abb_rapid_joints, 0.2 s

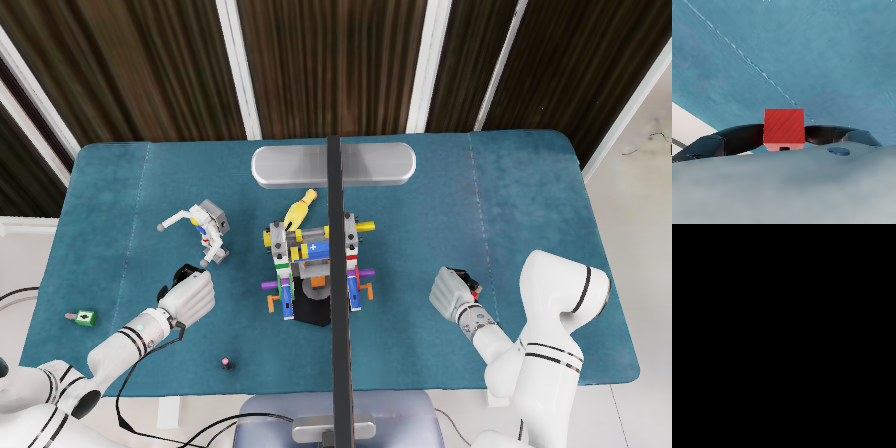R joints 73 -67 -29 -123 -33 74 -80, 378 -303 132, 14 -53 -84, 71 64 -29, 27, tips -9 98 120, -26 120 148, -24 69 86, -40 74 74, -55 78 62. L joints -55 -33 14 -123 84 50 76, 392 287 256, 62 46 -63, 39 -89 -26, 39, tips -12 91 125, 3 126 151, 10 72 83, 28 75 80, 45 79 71. Camera -43 0 1238, 49 -2 -87, -6 -100 -1
T_ROB_R: MoveAbsJ [73.3,-67.2,-29.2,-123.3,-32.6,74.5,-80.2], vmax, fine, tool0;
T_ROB_R: g_MoveTo 27.3;
T_ROB_R: Set_thumb [-9.3,98.0,119.9];
T_ROB_R: Set_index [-25.7,120.2,148.2];
T_ROB_R: Set_middle [-23.9,68.8,85.9];
T_ROB_R: Set_ring [-39.5,74.4,73.5];
T_ROB_R: Set_little [-55.4,77.6,62.1];
T_ROB_L: MoveAbsJ [-55.1,-32.7,13.7,-123.3,84.0,50.5,75.9], vmax, fine, tool0;
T_ROB_L: g_MoveTo 39.1;
T_ROB_L: Set_thumb [-11.8,91.3,125.3];
T_ROB_L: Set_index [2.8,126.1,150.9];
T_ROB_L: Set_middle [10.2,72.4,83.3];
T_ROB_L: Set_ring [28.4,75.3,79.8];
T_ROB_L: Set_little [45.0,79.3,70.7];

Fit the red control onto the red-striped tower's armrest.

T_ROB_R: MoveAbsJ [74.8,-60.3,-32.0,-123.7,-46.3,66.6,-74.5], vmax, fine, tool0;
T_ROB_R: g_MoveTo 0.0;
T_ROB_R: Set_index [-25.7,120.1,148.2];
T_ROB_L: g_MoveTo 46.0;
T_ROB_L: Set_thumb [-11.8,91.5,125.0];
T_ROB_L: Set_index [2.8,125.6,150.8];
